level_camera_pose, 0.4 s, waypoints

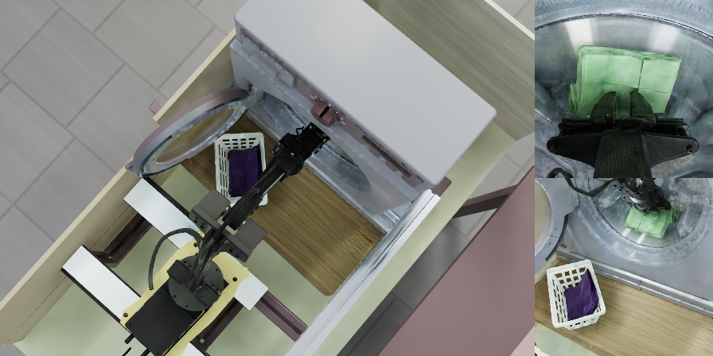R 145 1258 287, 45 73 51, -79 5 62, 15. Camera 1412, 0 99 12, 100 0 0
R536814322545573551421505562015

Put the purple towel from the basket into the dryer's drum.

R524806308542576549421504562026
